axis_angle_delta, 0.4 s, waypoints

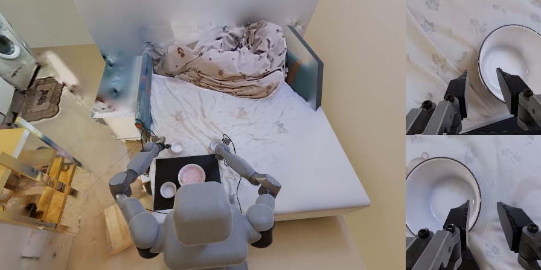R 645 -208 103, 49 -18 -85, -49 -87 -10, 32. L 712 230 84, 49 -28 -83, -18 -96 21, 31. Camera -83 -5 1455, 54 -3 -84, -9 -100 -2

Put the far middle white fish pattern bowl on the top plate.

right position: 1.5 -0.3 -3.0; rotation: -0.49 0.70 0.51 0.4; gripper: 3.2
left position: 1.7 -0.9 -3.0; rotation: 0.55 -0.59 0.59 0.3; gripper: 3.2
